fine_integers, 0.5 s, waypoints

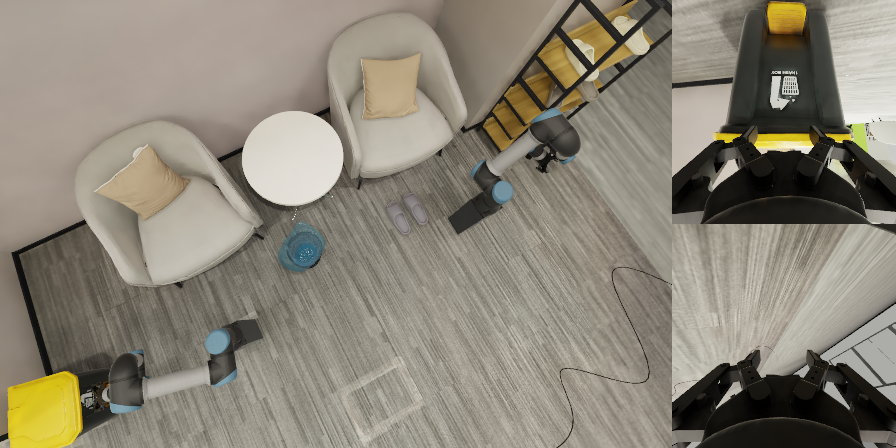R 19 -1350 -140, -55 -59 -59, 38 -80 46, 73. L 62 1660 -184, 18 89 -41, -98 19 0, 81. Camera -149 265 1869, 22 -11 -97, -46 -89 0
1946,-135017,-13989,23574,2688,-9075,7256,6234,166037,-18374,-13442,16259,8591,8077

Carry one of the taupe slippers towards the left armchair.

13127,-148523,-13173,24851,99,-2145,7265,6223,166021,-18396,-13444,16259,8592,8053
